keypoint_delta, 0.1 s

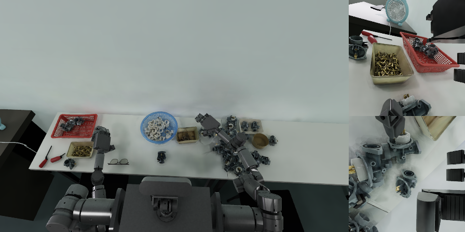R 224 1193 737, -3 96 27, 21 27 -94, 87, tips -59 -45 148, -86 -145 147, -61 -163 144, -6 -90 64. L -526 1154 588, -60 80 7, -35 -34 87, 108, tips -60 56 144, -85 177 130, -65 205 125, -11 105 33. Camera 1284, 0 82 57, 100 0 0

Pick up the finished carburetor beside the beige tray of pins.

R499508501505501503504501493t500500500i500501500m500500500r500500500 L500500500498498504502501496t500500500i500499500m500499500r500500500
